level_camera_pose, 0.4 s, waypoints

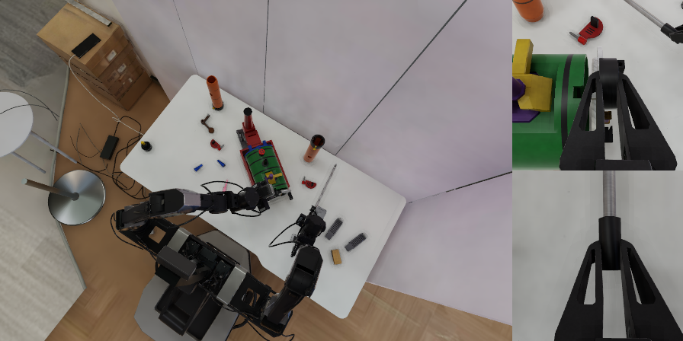R 235 1255 145, 29 72 62, 88 5 -47, 14. L 73 1138 214, 82 50 29, 33 0 -94, 12. Camera 1323, 0 97 26, 100 0 0
R559814286529572562588505453014 L518785304582550529533500406012

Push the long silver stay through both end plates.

R559814286529572562588505453000 L518785306582550529533500406000
